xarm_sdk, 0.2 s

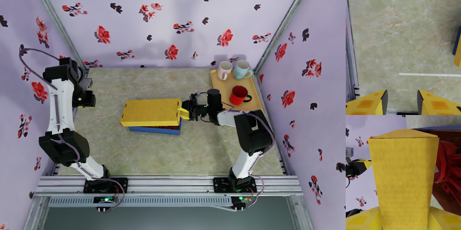R 332 -46 138, 7 98 -19, -10 -18 -98, 40. L 298 372 238, 16 4 -99, 2 -100 -3, 29. Camera -174 2 949, 51 -1 -86, -1 -100 1
right.set_servo_cartesian([332.0, -45.6, 138.4, -100.7, 4.7, -5.2])
right.set_gripper_position(370)
left.set_servo_cartesian([298.2, 371.8, 238.0, -178.0, -9.0, 1.0])
left.set_gripper_position(268)

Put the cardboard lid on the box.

right.set_servo_cartesian([329.1, -46.7, 135.4, -100.6, 1.8, -4.6])
right.set_gripper_position(336)
left.set_servo_cartesian([298.5, 371.8, 238.2, -178.0, -9.1, 0.9])
left.set_gripper_position(275)
